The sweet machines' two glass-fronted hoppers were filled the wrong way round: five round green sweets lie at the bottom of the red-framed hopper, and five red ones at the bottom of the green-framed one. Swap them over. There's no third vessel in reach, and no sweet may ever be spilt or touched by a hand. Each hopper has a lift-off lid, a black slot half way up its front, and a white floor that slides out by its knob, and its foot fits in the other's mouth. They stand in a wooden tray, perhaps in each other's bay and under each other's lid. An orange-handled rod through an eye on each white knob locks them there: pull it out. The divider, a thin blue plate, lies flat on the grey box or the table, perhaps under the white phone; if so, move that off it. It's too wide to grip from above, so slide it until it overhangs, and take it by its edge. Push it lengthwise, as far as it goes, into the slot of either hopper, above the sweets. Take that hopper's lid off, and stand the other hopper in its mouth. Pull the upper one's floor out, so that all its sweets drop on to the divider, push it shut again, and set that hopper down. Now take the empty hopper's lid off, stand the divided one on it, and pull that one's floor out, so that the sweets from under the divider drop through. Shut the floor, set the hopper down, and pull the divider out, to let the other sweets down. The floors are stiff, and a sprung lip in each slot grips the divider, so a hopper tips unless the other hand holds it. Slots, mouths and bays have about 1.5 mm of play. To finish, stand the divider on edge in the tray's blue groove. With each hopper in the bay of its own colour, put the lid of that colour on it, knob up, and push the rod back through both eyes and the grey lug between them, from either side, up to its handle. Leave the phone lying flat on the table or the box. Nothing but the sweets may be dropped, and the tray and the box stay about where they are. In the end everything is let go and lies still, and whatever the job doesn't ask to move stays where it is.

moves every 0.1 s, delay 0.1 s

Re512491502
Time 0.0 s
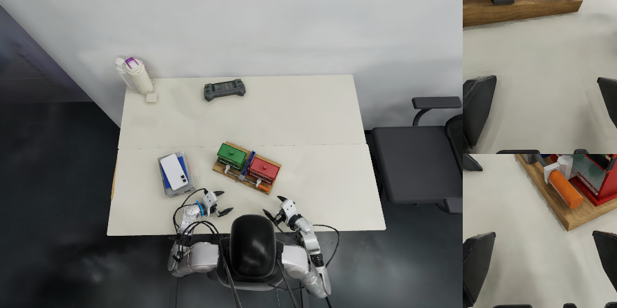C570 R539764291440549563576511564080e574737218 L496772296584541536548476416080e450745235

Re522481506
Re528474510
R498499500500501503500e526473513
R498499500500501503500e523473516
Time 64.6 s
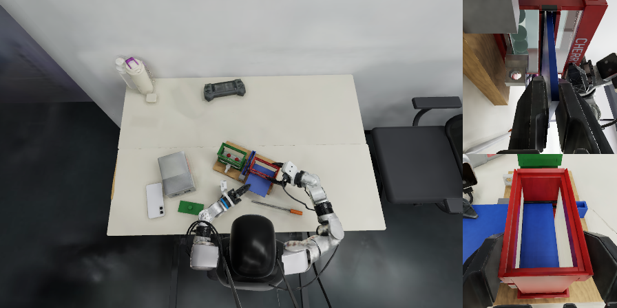C570 R538751323419542540544501590058e585725260 L519758311582501557501400499005e469753243

L503501509
L503501508
L502500506
L500500500500500500496
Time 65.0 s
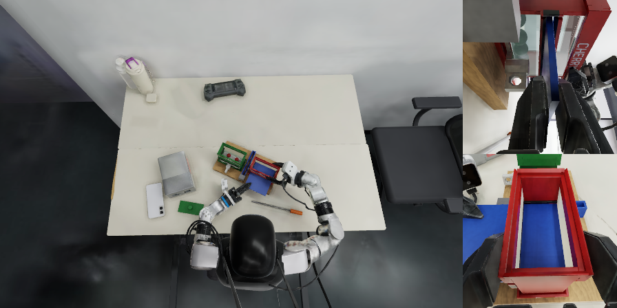C570 R538751323419543540544501590058e585725260 L520759312583500556500400500005e469753244

hold
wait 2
L501500501500500500526
L501500501500500500526
L501499500500500500518
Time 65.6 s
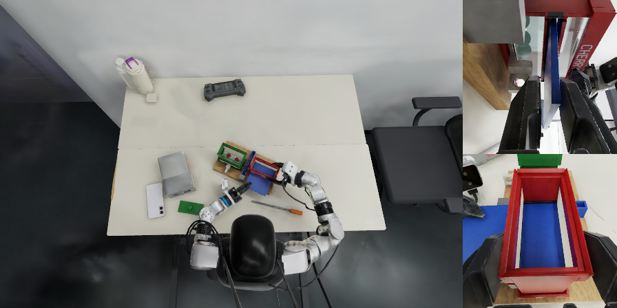C570 R538751323419543540544501590058e585725260 L520759313583501556501400501019e469753245

L501498500
L501498500
L501497499
L501496499
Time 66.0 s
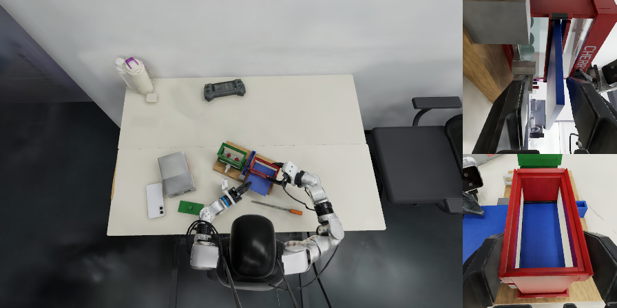C570 R538751323419543540544501590058e585725260 L520760313582503556502400501029e469753245

L501496499
L501497499
R499500499499499500518 L501497499
R499500499499499500518 L501497499
R499500500500500500515 L501497499
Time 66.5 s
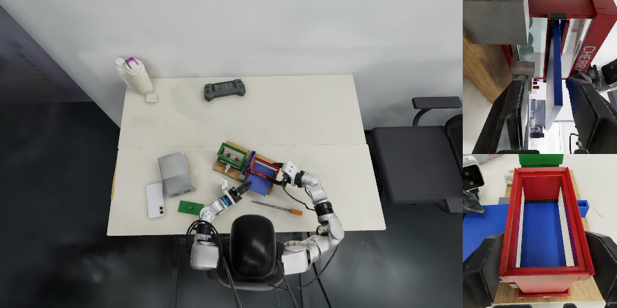C570 R538752322418544538543503590066e585725260 L520760313582503556502400501029e469753245

R501494505503501500500 L501497499
R500493506504501500500 L501497499
R500493506504501500500 L501497499
R500492506504501501500 L500498500
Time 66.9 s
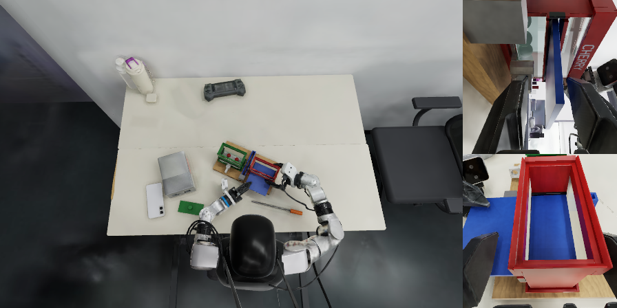C570 R538753321418545536542505590075e585725260 L520760313583502556502400501029e469753244

R500492506504501501500 L489499492
R500492506504501501500 L478499484
R512487501504501501500 L473495484505501503500
R523481496504501501500 L474490489509501507500
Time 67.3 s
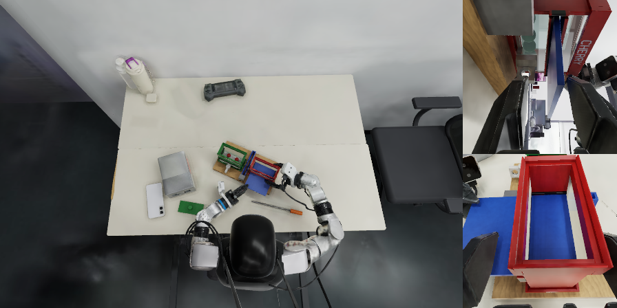C570 R538753320418545536542505590075e585725259 L515760309582503557503400501029e466753241

R527477493507501500500 L479488496512501512500
R523473494511501500500 L483488501513500516500
R512477496518500497494 L485488505514500517500e491497502
R503479499523500495494 L485489506514499518500
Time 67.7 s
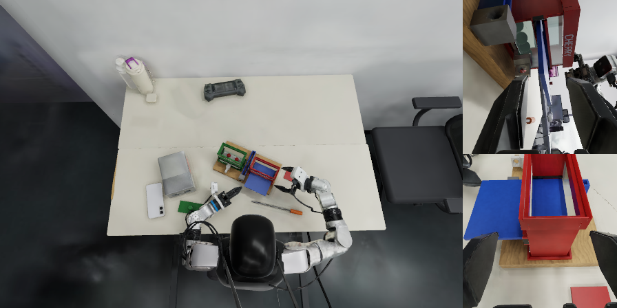C570 R548751315420547538543501590074e589721253 L508756308583506555516402487029e460751240

R497481501526500493491 L484488508513500519500
R497482502527501492494 L483487510513500520500
R496483502526500492492 L481482518508499518500
R495483503524500492495 L480478524502496517500
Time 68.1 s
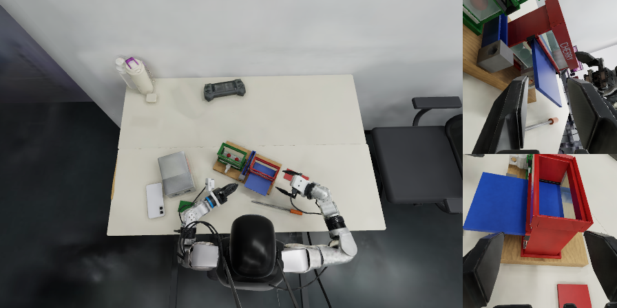C570 R548749313424545548542477588064e591719247 L504752311581516556537412471029e456749243

R496484504520500494500 L482478522499496513500
R495486503521500494495 L484479523499496514500
R494486502523501493495 L484479528501495516500
R495487502518500495500 L487486522500495511500
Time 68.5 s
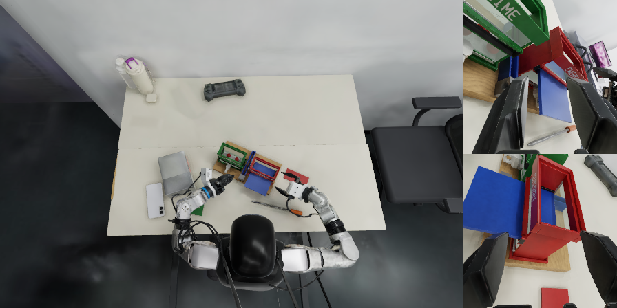C570 R546747312429542557539456581057e591719243 L499745319575530559555422470029e452745253

R493486502518500495494 L490491520502497512500
R493486502521500494494 L490491522505498515500e502490525
R491488500524500492492 L489489528508498520500e503486530
R490487500525500491495 L487492529508497521500
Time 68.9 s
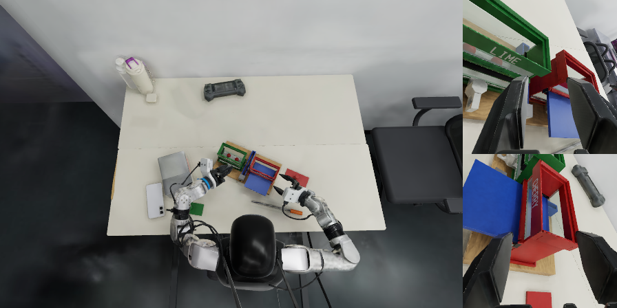C570 R544746312433537564534438571049e591719241 L498740327569538562567434466029e451740262

R488488500525499491493 L486494529508497522500
R488488499525499492495 L486495529508497521500
R489491498524500492495 L486497528508497521500
R489493497524500492500 L485499528508497521500
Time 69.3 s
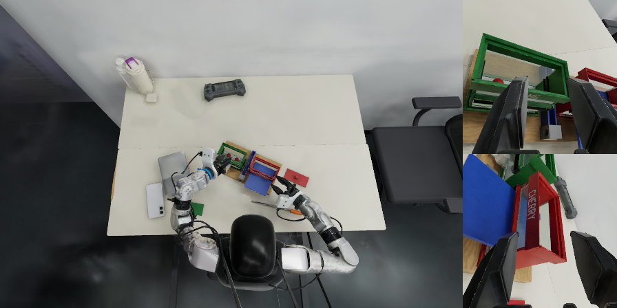C570 R541745311437527572525418552041e591721239 L495737336558546567581457460029e452735271

R488493497524499491500 L485501527509497521500
R489494497522499492500 L484501525509497519500
R491494497516499494500 L486499519507497514500
R493495497513499496500 L486498516506497511500
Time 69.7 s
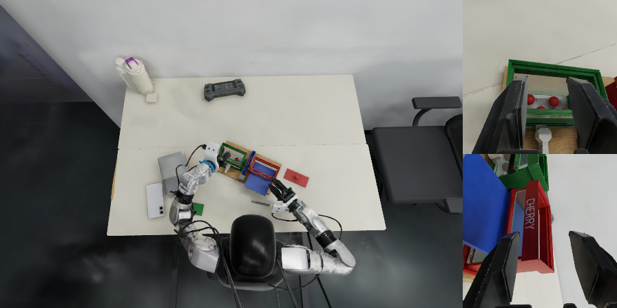C570 R538745310440517578514406532039e590724237 L493739343547552571588480457029e452730275

R493495497512499497500 L486497515506497510500
R493496497512499497500 L486496514507497509500
R493495497511499497500 L487495513507497508500
R494495497509498498500 L488494512506497506500
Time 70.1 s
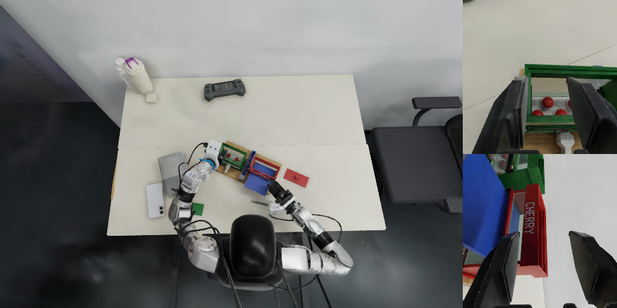C570 R537745310441512580508402520039e588726236 L491742346541554574589493456029e452728276

R493496496512498497500 L489493510504497504500
R492497495515499496500 L490491508504497502500
R493498495515499495500 L491490507503497501500
R495497496509499497500 L492489506503497500500
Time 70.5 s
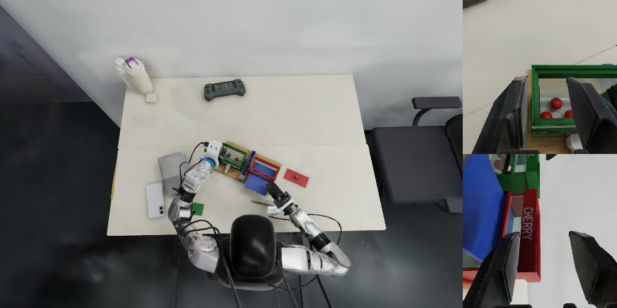C570 R535745309441505581502400508039e587728236 L490742347538554575589498455029e452728277

R497497497505498499500 L492490506503497500500
R497496498502498501500 L492490506503497500500
R497495498502498502500 L492490506503497500500
R497495498502498502500e498503498 L492490506503497500500
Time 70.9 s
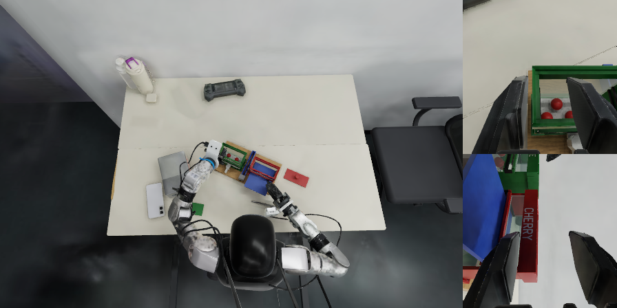C570 R535745309441503581499400503039e587729235 L490742347538554575589498455029e452728277

R497495498502498502500 L492490506503497500500
R497495499 L492490506503497499500
R497495499 L492490506503497499500
R497495498 L493491505502497499500
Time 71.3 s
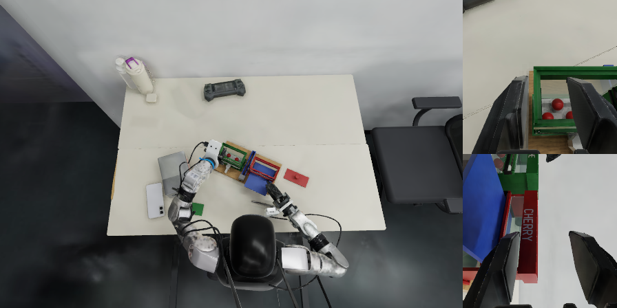C570 R535745309441503581500400503039e586730235 L490742348538554575590498456029e451728277

R497495498 L494493504502498500500
R497495498 L494493504
R497495498 L495493504
R497495498 L495493504
R497495499 L495494504
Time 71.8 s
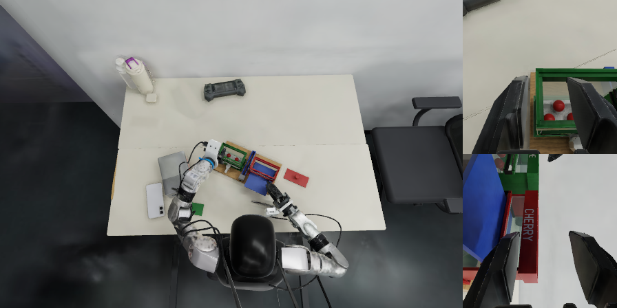C570 R534745309441503581499400503039e586730235 L490742348538553576590498456029e451728277

R498495499 L495494504
R499497499 L495494504
R499497500 L495494504
R499498500 L495494504
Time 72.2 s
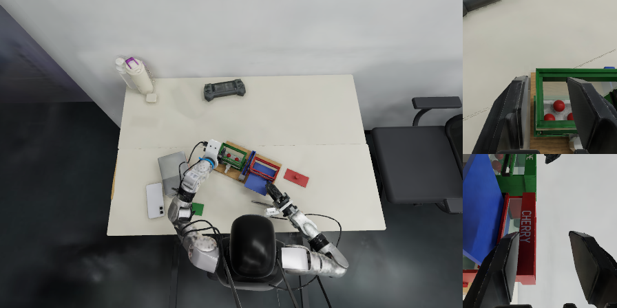C570 R534745308440502580500400502039e586730235 L490742348538553576590499456029e451728277

R499498500 L495493504
R499498500 L495493504
R499498500 L495494504
R499498500 L495494504
R499498500 L495493504
R499498500 L495494504
L495494504
L495494504
L495494504
L495500506502497500500
L496508507502497499500
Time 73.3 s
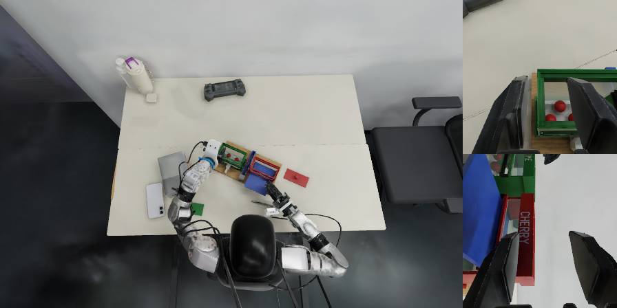C570 R534744308440501580500400502039e586730235 L489741348537553576590499457029e451728276

L498513507502498499500
L499518506
L500516506
L501514506
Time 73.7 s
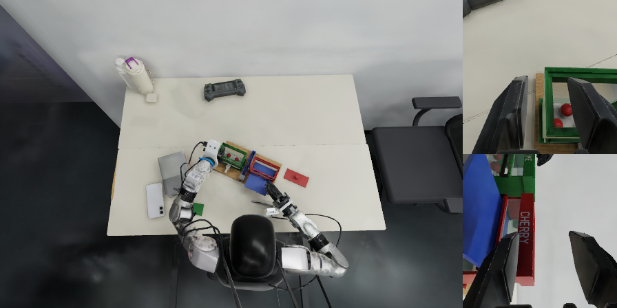C570 R534744308440501580500400502039e586730235 L489746351536551578591499458029e452729276

L500509503
L499505501
L499502500501499499471
L500501500501499500471
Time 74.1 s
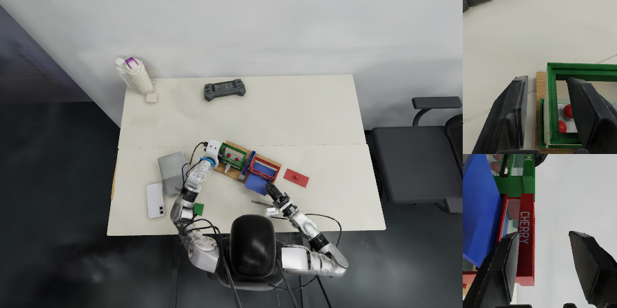C570 R534744308440501580500400502039e586730235 L489749352536551578591499459023e453731276

L500500501501500500485
L500499501500500500494
L500499501500500500494
L499499500500499500494
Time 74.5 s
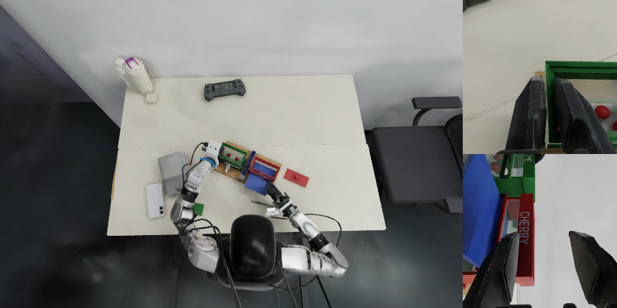C570 R534744308440501580501400502039e586730235 L489749351537551578591499458007e453731276

L500490500
L500481500
L501467499
L504454499
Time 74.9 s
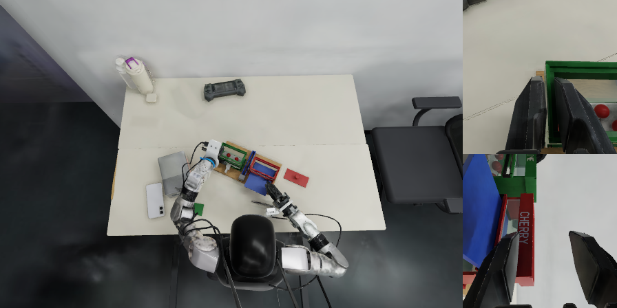C570 R534744308440501580501400502039e586730235 L489747351535553577591500459007e453729277

L509441498502501498494
L510437496
L516438491
L523442487500501499494
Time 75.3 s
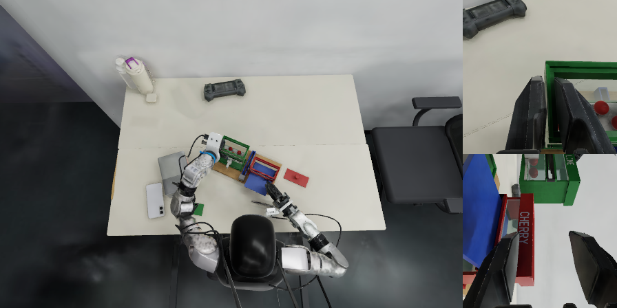C570 R534744308440501580501400502039e586730235 L491727351535551579591501459007e456722282

L531464484
L535483482
L536494482
L525490488e509497504
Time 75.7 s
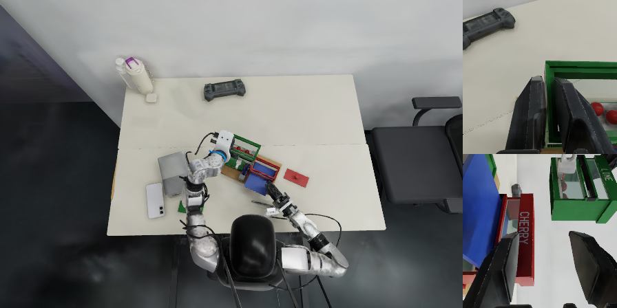C570 R534744308440501580501400502039e586730235 L502717346535552578591500459007e464717288

L526492488e504497502
L530498487502500501494
L540501483500503498494
L531501486
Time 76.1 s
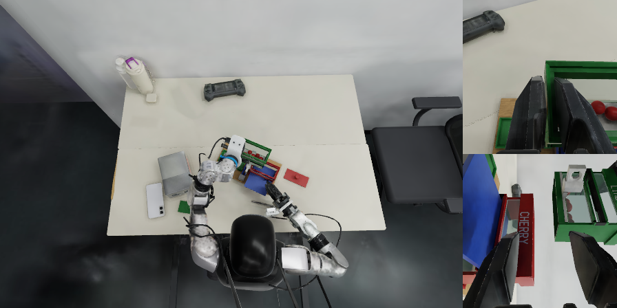C570 R534744308440501580501400502039e586730235 L512716341535552578591501458007e469718289

L524500490
L521501491
L518501492
L513500494
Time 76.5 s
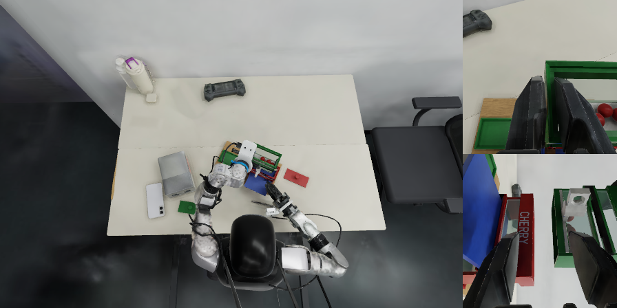C570 R534744308440501580501400502039e586730235 L520717337535551578591501458007e475720289

L509503496
L506505497
L506506497
L506504498
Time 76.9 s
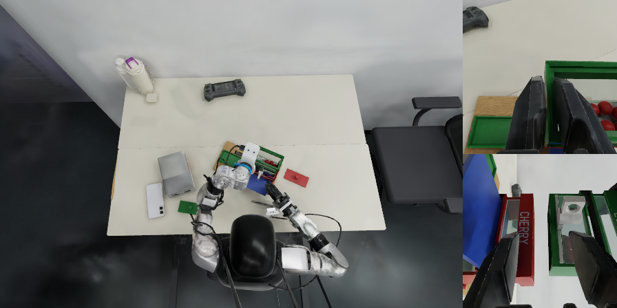C570 R534744308440501580501400502039e586730235 L522719336535552578591501459007e476722289

L506504498
L506504498
L505502498
L504499499
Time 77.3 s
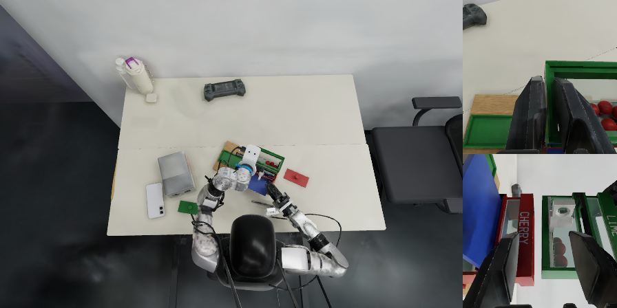C570 R534744308440501580501400502039e586730235 L523722336535552578591501459007e477724288

L503498499
L503498499
L503498499
L503497499
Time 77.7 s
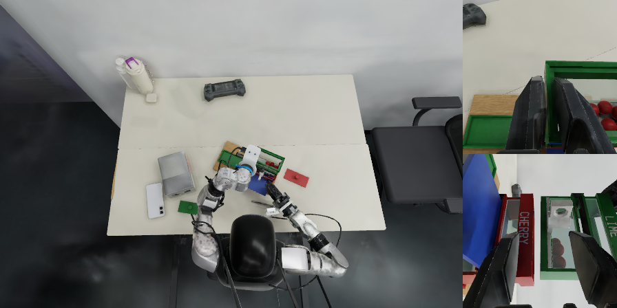C570 R534744308440501580501400502039e586730235 L523722336535551578591501459007e477724288

L503497499
L503497499
L503497499
L503497499
L503498499
L502498499
L502498499
L501498499
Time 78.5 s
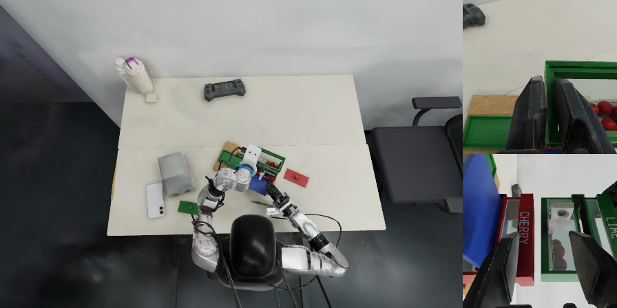C570 R534744308440501580501400502039e586730235 L524722335535551578591501458007e477724288

L501498499
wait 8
L500502500500501500494
L499504499
L498506499500501501494
L496508500499501501494
L496509501
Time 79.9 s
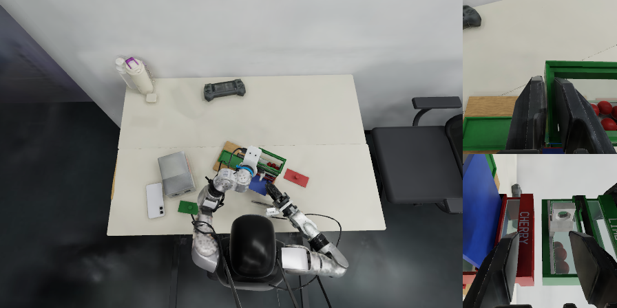C570 R534744308440501580501400502039e586730235 L524722335538550578590500457007e477725288

L497509501
L498509500
L498510500
L497510501500499499494
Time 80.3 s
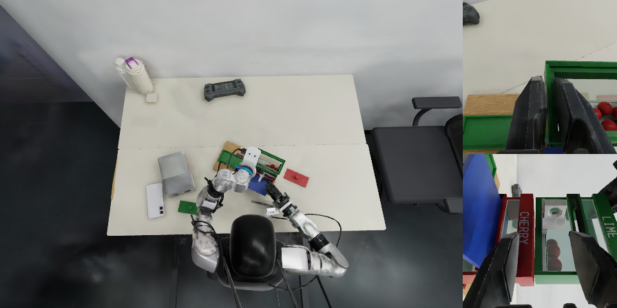C570 R534744308440501580501400502039e586730235 L524724335538551577590500456007e476726287

L497510501
L498509500
L499507500
L499505500
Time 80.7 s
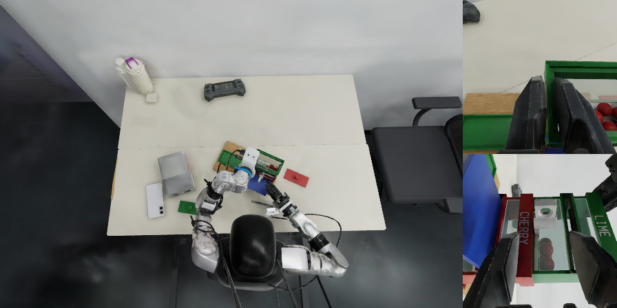C570 R534744308440501580501400502039e586730235 L523726335538550578590499457007e475728286

L499505500
L499505499
L499505499
L499505500
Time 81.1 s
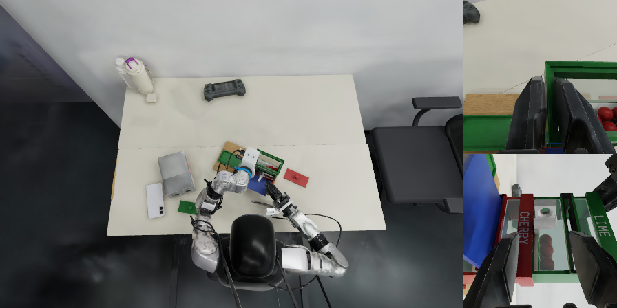C570 R534744308440501580501400502039e586730235 L523726335538550578590499457007e475728286

L499505500
L499505500
L499505500
L499505500
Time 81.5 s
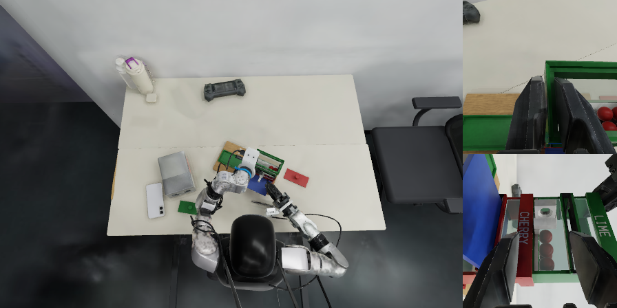C570 R534744308440501580501400502039e586730235 L523726335538550578590499457007e475728286

L499505500
L499505500
L499505500
L499505500
L500504500
L500504499
